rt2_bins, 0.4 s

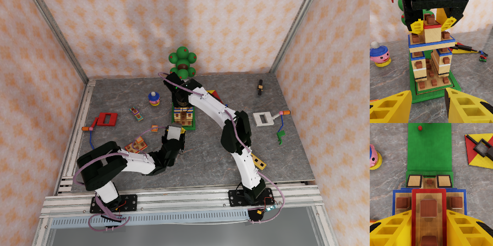R 432 -21 154, 49 -3 -87, -2 -100 2, 31. L 296 16 123, 95 -23 -23, -24 -97 0, 37. Camera -175 4 956, 52 -3 -85, -5 -100 0

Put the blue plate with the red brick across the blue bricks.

0 128 128 128 129 127 128 255 128 128 128 128 128 128 156
